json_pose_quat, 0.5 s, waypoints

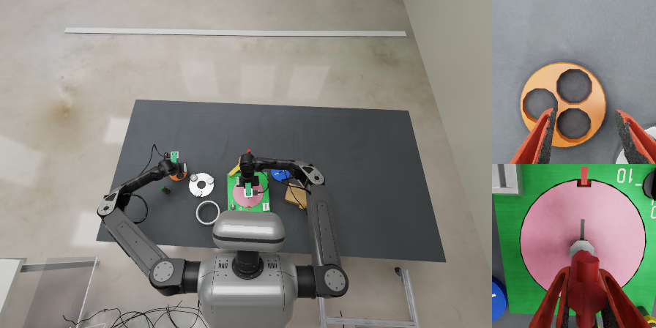R 388 9 121, -20 -1 -98, -8 100 0, 22. L 498 389 59, 35 5 -94, 11 -99 -1, 50. Camera 78 5 1225, 37 1 -93, 3 -100 0
{"right": {"position": [0.388, 0.009, 0.121], "rotation": [0.099, 0.040, -0.994, 0.002], "gripper": 0.022}, "left": {"position": [0.498, 0.389, 0.059], "rotation": [0.013, -0.983, -0.056, -0.177], "gripper": 0.050}}

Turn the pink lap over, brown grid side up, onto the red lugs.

{"right": {"position": [0.386, 0.009, 0.115], "rotation": [0.099, 0.039, -0.994, 0.000], "gripper": 0.001}, "left": {"position": [0.499, 0.390, 0.060], "rotation": [0.013, -0.982, -0.061, -0.176]}}
